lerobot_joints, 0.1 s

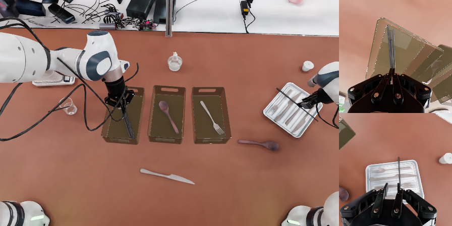R joints -20 10 10 -144 39 162 -87, 501 -609 84, 24 18 -95, 64 -77 1, 33. L joints -20 29 -12 -111 -12 125 -44, 452 197 70, -33 -12 -94, 36 -93 -1, 5. Camera -5 5 961, 45 -1 -89, 1 -100 2
{"right_j1.pos": -20.4, "right_j2.pos": 10.1, "right_j3.pos": 10.5, "right_j4.pos": -143.5, "right_j5.pos": 39.1, "right_j6.pos": 161.7, "right_j7.pos": -86.6, "right_grip.pos": 36, "left_j1.pos": -19.7, "left_j2.pos": 29.3, "left_j3.pos": -11.9, "left_j4.pos": -110.6, "left_j5.pos": -11.7, "left_j6.pos": 124.7, "left_j7.pos": -43.7, "left_grip.pos": 6}

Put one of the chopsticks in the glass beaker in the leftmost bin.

{"right_j1.pos": -23.2, "right_j2.pos": 12.0, "right_j3.pos": 10.7, "right_j4.pos": -140.7, "right_j5.pos": 42.0, "right_j6.pos": 158.8, "right_j7.pos": -92.8, "right_grip.pos": 36, "left_j1.pos": -20.0, "left_j2.pos": 33.0, "left_j3.pos": -11.4, "left_j4.pos": -108.6, "left_j5.pos": -11.0, "left_j6.pos": 127.4, "left_j7.pos": -43.5, "left_grip.pos": 0}
